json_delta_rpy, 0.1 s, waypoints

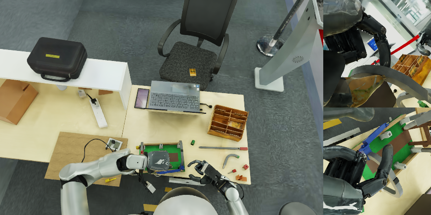R 294 -100 218, -12 97 -22, 99 12 -2, 35, tips 26 107 127, 18 148 136, 2 107 74, -19 110 78, -39 109 74. L 311 22 263, 42 -27 -86, -2 95 -31, 12, tips 56 -118 110, 55 -138 127, 28 -105 68, 7 -114 72, -12 -119 68. Camera 74 43 1320, 46 1 -89, 5 -100 1

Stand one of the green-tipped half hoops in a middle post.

{"right": {"position": {"x": 3.6, "y": -4.2, "z": -16.6}, "rotation": {"roll": 0.4, "pitch": 2.7, "yaw": 0.0}, "grip": 0.44, "thumb": {"thumb_x": 0.1, "thumb_y": 0.2, "thumb_z": -0.1}, "index": {"index_x": 0.0, "index_y": -0.5, "index_z": -0.1}, "ring": {"ring_x": 0.0, "ring_y": 0.0, "ring_z": -0.1}}, "left": {"position": {"x": 4.8, "y": 0.7, "z": -9.1}, "rotation": {"roll": 2.9, "pitch": 1.0, "yaw": 0.4}, "grip": 0.00, "thumb": {"thumb_x": 0.0, "thumb_y": 0.1, "thumb_z": 0.1}, "index": {"index_x": -0.1, "index_y": 0.4, "index_z": -0.1}, "ring": {"ring_x": 0.0, "ring_y": 0.0, "ring_z": -0.1}}}
